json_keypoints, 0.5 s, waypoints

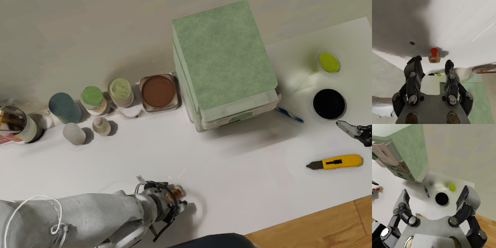R 355 -452 235, 88 36 -30, 37 -93 -1, 120. L 298 -10 29, 14 -44 -89, 95 31 -1, 54. Camera 195 -18 1213, 22 -7 -97, -29 -96 0
{"right": {"points": [249.2, -495.3, 270.6, 329.2, -387.2, 235.7, 381.5, -517.2, 234.3]}, "left": {"points": [281.9, 42.9, 135.6, 333.4, 1.4, 28.8, 263.0, -21.7, 29.5]}}

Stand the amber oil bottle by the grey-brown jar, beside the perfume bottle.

{"left": {"points": [281.4, 42.7, 119.6, 314.0, -4.1, 12.8, 282.9, -14.6, 12.9]}}
